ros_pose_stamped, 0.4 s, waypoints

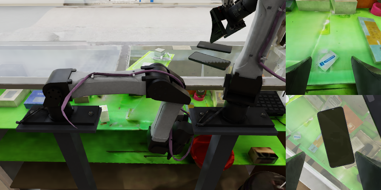R 335 -281 365, 52 46 -72, 64 -77 -2, 87. L 197 -108 35, 100 -4 -6, -4 -100 2, 69. Camera -415 -5 661, 78 3 -62, 3 -100 -1
right_pose: {position: {x: 0.3349, y: -0.2807, z: 0.3647}, orientation: {x: -0.872, y: -0.311, z: -0.350, w: 0.139}}
right_gripper: {position: 0.0867}
left_pose: {position: {x: 0.1974, y: -0.1077, z: 0.0350}, orientation: {x: 0.726, y: -0.009, z: 0.687, w: 0.021}}
left_gripper: {position: 0.0692}

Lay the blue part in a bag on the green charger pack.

right_pose: {position: {x: 0.3358, y: -0.2812, z: 0.3641}, orientation: {x: -0.872, y: -0.313, z: -0.350, w: 0.139}}
right_gripper: {position: 0.0870}
left_pose: {position: {x: 0.2193, y: -0.1031, z: 0.0230}, orientation: {x: 0.719, y: 0.009, z: 0.695, w: -0.026}}
left_gripper: {position: 0.0691}
